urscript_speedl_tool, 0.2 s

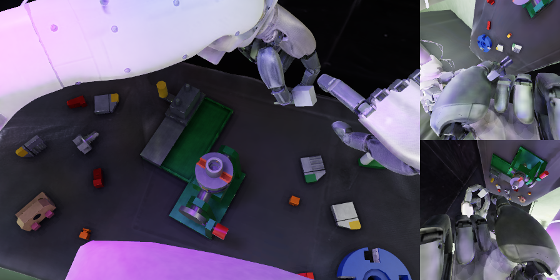R 170 414 227, -31 71 63, 35 71 -62, 46, tips -49 -65 202, -45 -120 202, -21 -75 99, -2 -79 92, 15 -87 82. L 128 476 275, 13 88 -45, 55 31 77, 6, tips -39 90 191, -40 103 192, -20 75 102, 0 77 96, 19 83 84. Camera 796, 0 92 40, 100 0 0

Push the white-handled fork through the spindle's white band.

speedl(in_tool([-0.001, 0.000, 0.025, 0.00, 0.00, 0.00]), a=5) # right
rq_move(126) # right
set_thumb([0.000, 0.000, 0.000]) # right
set_index([0.000, 0.000, 0.000]) # right
set_middle([0.000, 0.000, 0.000]) # right
set_ring([0.000, 0.000, 0.000]) # right
set_little([0.000, 0.000, 0.000]) # right
speedl(in_tool([-0.002, 0.000, -0.003, -0.01, 0.01, 0.00]), a=5) # left
rq_move(255) # left
set_thumb([0.000, 0.000, 0.000]) # left
set_index([0.000, 0.000, 0.000]) # left
set_middle([0.000, 0.000, 0.000]) # left
set_ring([0.000, 0.000, 0.000]) # left
set_little([0.000, 0.000, 0.000]) # left
